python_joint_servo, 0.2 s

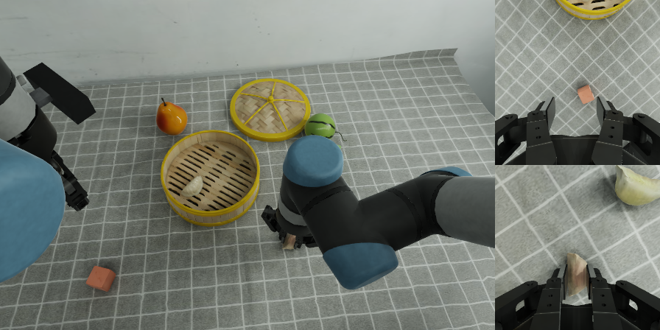R joints -165 -84 140 -145 -90 49, 315 -77 24, 0 -1 -100, -55 -83 1, 20. L joints -207 -113 122 -99 -90 19, 346 273 253, 0 0 -100, -72 -69 -1, 45. Camera 84 43 669, 55 -7 -83, -13 -99 0
right.servo_j([-2.878, -1.473, 2.443, -2.536, -1.574, 0.847])
right.gripper.move(0.020)
left.servo_j([-3.618, -1.978, 2.137, -1.732, -1.566, 0.332])
left.gripper.move(0.045)

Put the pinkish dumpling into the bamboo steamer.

right.servo_j([-2.876, -1.531, 2.410, -2.447, -1.574, 0.847])
right.gripper.move(0.000)
